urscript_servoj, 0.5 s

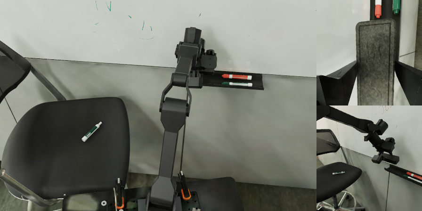R joints -17 127 111 -33 11 84, 552 -197 128, 55 -36 -75, -77 13 -62, 49. Camera -471 53 1068, 66 -6 -75, -8 -100 1
servoj([-0.2881, 2.2246, 1.9305, -0.5820, 0.1920, 1.4739])
rq_move(110)

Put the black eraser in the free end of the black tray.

servoj([-0.3243, 2.3227, 1.9765, -0.5197, 0.1840, 1.4673])
rq_move(158)
